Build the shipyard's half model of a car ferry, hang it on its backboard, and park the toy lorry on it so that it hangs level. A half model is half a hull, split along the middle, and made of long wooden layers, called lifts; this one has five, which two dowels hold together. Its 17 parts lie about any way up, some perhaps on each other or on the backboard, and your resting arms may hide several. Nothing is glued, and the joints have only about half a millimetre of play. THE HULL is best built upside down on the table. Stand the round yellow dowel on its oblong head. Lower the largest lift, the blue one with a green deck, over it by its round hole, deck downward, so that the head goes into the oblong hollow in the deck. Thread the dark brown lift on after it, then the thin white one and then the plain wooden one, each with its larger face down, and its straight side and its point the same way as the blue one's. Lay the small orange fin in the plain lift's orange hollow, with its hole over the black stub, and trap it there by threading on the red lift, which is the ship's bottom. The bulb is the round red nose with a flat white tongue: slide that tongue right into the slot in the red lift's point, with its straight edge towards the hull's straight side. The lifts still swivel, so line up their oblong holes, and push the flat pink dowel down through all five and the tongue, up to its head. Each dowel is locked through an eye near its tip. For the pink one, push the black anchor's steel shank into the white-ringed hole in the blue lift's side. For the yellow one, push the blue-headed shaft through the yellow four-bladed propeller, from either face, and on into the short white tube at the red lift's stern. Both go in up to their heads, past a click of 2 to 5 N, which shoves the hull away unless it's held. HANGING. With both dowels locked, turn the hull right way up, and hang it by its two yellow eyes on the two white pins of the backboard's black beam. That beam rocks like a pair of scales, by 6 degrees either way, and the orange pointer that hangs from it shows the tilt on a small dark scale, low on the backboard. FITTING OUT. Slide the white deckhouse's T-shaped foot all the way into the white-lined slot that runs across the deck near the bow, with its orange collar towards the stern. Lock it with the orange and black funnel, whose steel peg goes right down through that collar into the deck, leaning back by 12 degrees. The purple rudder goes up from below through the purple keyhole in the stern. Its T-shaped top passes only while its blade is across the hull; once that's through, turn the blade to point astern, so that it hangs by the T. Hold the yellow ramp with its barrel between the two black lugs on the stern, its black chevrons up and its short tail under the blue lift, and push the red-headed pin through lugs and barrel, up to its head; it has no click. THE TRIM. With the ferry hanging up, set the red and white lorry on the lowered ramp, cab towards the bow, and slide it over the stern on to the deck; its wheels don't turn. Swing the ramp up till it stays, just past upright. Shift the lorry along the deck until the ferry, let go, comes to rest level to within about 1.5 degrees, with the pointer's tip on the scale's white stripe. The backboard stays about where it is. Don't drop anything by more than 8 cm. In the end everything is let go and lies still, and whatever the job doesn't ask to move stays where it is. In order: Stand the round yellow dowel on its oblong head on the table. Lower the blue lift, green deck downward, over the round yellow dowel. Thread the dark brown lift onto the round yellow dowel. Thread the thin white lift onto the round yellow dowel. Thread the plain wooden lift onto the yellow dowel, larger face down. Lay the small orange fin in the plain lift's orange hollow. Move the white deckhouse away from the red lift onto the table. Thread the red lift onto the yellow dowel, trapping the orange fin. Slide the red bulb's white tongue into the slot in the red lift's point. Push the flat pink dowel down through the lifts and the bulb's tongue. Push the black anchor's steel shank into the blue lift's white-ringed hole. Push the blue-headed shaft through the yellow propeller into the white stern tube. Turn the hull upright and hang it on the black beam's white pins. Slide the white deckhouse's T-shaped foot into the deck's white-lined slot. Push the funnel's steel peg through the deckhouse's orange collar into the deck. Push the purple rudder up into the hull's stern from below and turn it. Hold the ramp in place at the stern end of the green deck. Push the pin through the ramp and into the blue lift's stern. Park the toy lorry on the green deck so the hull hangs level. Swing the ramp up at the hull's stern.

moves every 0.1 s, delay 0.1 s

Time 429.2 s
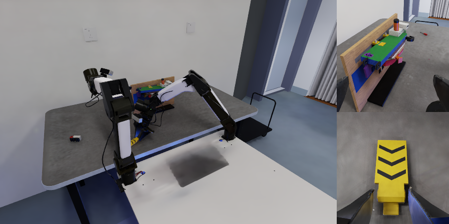C530 R460662458460584463433501574027 L446593487556526579582500442087

R500501501501500500474
R500501502501500500474
R501501501501500500474
hold
hold
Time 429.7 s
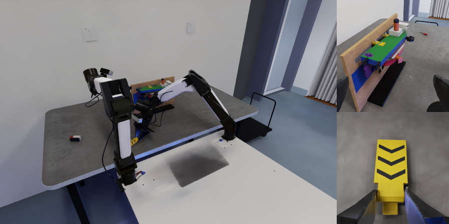C530 R460662458460584463433501574027 L446593487556526579582500442087

hold
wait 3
R506490505500501499490
R511479509500502498490
R521479513500503496490
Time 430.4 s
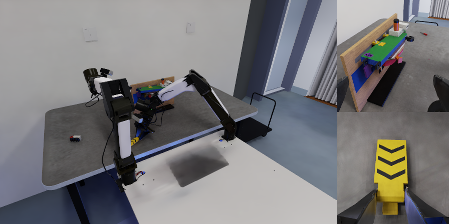C530 R463660459461585465434501575027 L446593487556526579582500442087

R527485515499503496490
R532491516499503495490
R521493509498502497490
R521493508498502497490 L494506500502502504463
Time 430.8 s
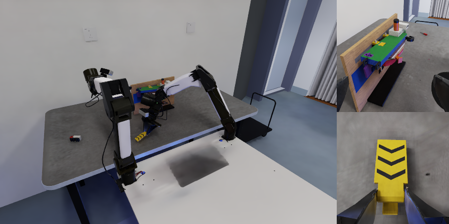C530 R473657466465588468438504578027 L446593487556526579582500442087

R527495509498503496490 L489512500503504508463
R533494512499504495490 L486517500504505510477
R520494508499503498490 L491512500503504507494
R520494508498504499490 L491510499504504508500
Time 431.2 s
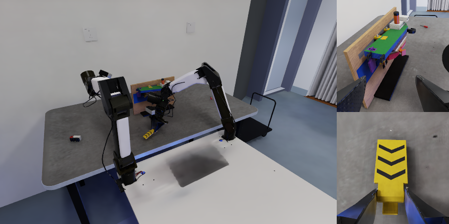C530 R484656471470591471442507581027 L442598488557529577578510438051

R525494511496506500490 L488512498506505510500
R528492515496508501490 L486515497506506510500
R510488514495510508490 L485522497507509511500
R492484513493511515490 L486526496509512513500
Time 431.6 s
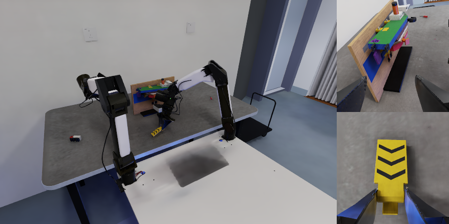C530 R495656477468591473451509587027 L437603487559530575571524434050

R477480512493509519490 L499533496505514509500
R472478510494507520490 L513535497500515505500
R474480506495505517490 L517528498498513502500
R475477507495504517490 L522524497495511499500
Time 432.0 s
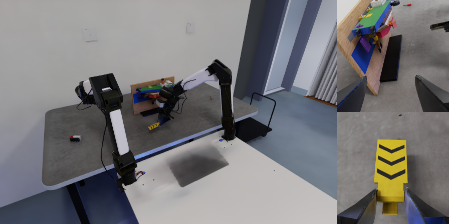C530 R488651482448581474459503591027 L438615487569533565556532424050

R474474508494504518490 L527524496491511497500
R478476506495503517490 L525521496490509497500
R479474507495503517490 L524521493489508497500
R481472506495502517490 L524519493489508498500
